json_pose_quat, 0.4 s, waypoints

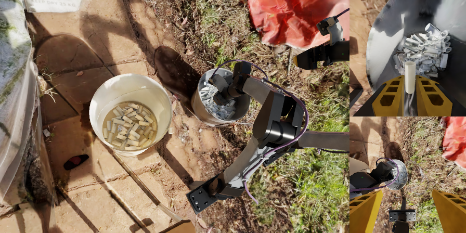R 276 -223 509, 47 0 -88, -1 -100 0, 93. L 319 -70 161, 14 -4 -99, 24 -97 8, 16. Camera 211 459 988, 13 -33 -93, -47 -85 24
{"right": {"position": [0.276, -0.223, 0.509], "rotation": [0.001, 0.970, -0.004, 0.243], "gripper": 0.093}, "left": {"position": [0.319, -0.070, 0.161], "rotation": [0.030, 0.989, 0.125, 0.066], "gripper": 0.016}}

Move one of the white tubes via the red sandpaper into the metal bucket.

{"left": {"position": [0.322, -0.116, 0.129], "rotation": [0.037, 0.992, 0.115, 0.043], "gripper": 0.014}}
